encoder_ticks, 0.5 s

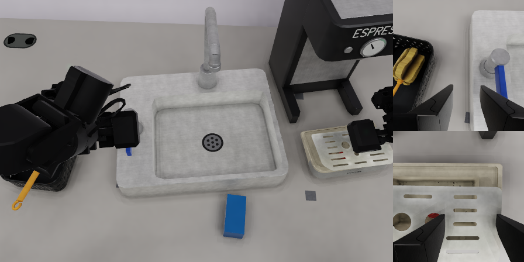R joints -13 109 62 -29 -6 -23, 370 -384 78, 28 6 -96, 20 -98 -1, 55. L joints -33 78 49 -26 -22 -33, 318 203 174, 60 7 -80, 12 -99 0, 30. Camera -4 -6 710, 52 2 -85, 4 -100 0
1900,3291,2750,1717,1977,1792,55,1669,2935,2601,1749,1794,1675,30

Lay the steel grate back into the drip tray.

1931,3350,2800,1727,2026,1801,52,1669,2935,2601,1749,1794,1675,30
